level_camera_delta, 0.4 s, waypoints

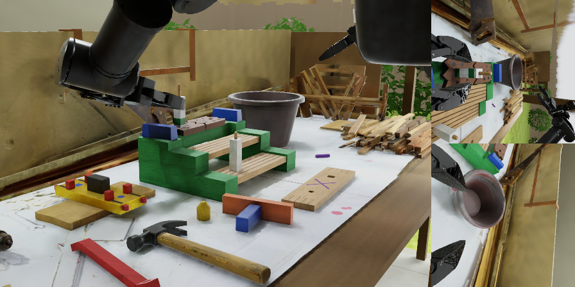R 311 99 1488, -79 57 20, 25 1 97, 92. L -95 177 1114, 55 34 76, 81 0 -59, 40. Camera 351, 0 23 97, 100 0 0

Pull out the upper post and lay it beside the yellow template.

L506510507500500500501
